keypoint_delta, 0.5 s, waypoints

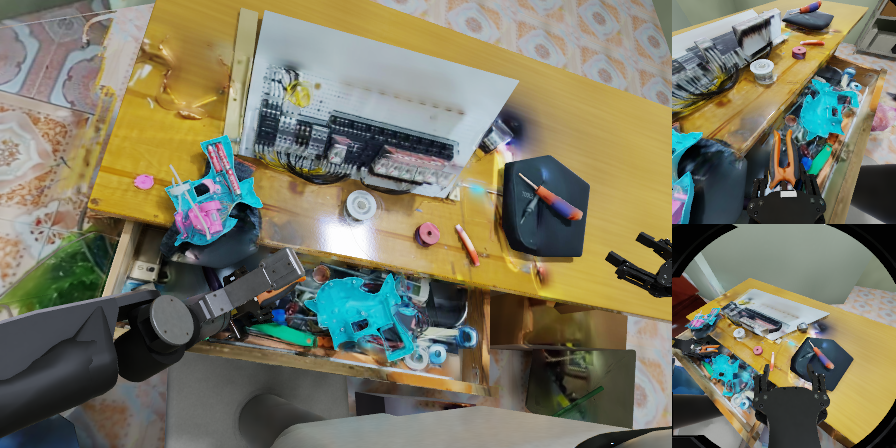R 589 444 154, -37 59 72, 90 3 44, 70. L 93 731 114, 54 77 34, 52 1 -86, 56. Camera 811, 28 91 31, 95 -30 0

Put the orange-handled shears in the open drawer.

L530524490439496604456497509
